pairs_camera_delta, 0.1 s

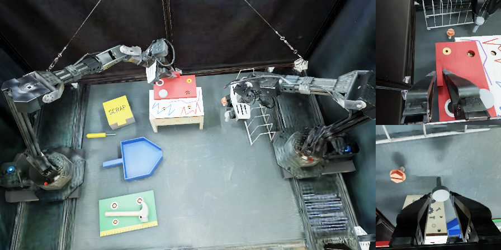R 160 -43 991, -16 43 89, 9 90 -42, 31. L -56 -200 998, 79 21 57, 7 91 -42, 10. Camera 983, -2 -42 -91

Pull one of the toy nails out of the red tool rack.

R: position x=+0 y=+7 z=+20 rotation rx=-0.6 ry=+0.9 rz=+0.3 grip=-31 | L: position x=+0 y=+0 z=+0 grip=-10
